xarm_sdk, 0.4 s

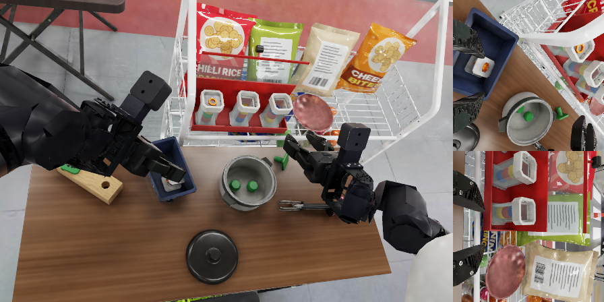R 506 -212 103, 84 -2 -54, -2 -100 2, 53. L 433 113 112, 14 -57 -81, -75 -59 29, 54. Camera 157 204 747, 42 -29 -86, -15 -96 25
right.set_servo_cartesian([505.5, -211.7, 102.7, 178.2, -57.1, 0.6])
right.set_gripper_position(482)
left.set_servo_cartesian([432.7, 113.2, 112.3, 160.0, -30.8, -41.3])
left.set_gripper_position(488)

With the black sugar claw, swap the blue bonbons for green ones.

right.set_servo_cartesian([451.8, -238.6, 112.8, 176.3, -50.3, -0.4])
right.set_gripper_position(491)
left.set_servo_cartesian([432.7, 113.3, 112.2, 160.0, -30.7, -41.3])
left.set_gripper_position(486)
